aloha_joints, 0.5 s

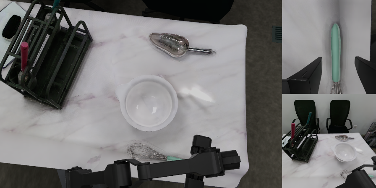R joints -105 130 122 -81 -2 21, 430 -106 101, 2 3 -100, -58 -82 -3, 41. Camera 242 -52 1156, 10 24 -97, 93 -37 0
[-1.826, 2.269, 2.125, -1.415, -0.031, 0.360, 0.48]

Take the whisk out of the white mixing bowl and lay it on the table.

done
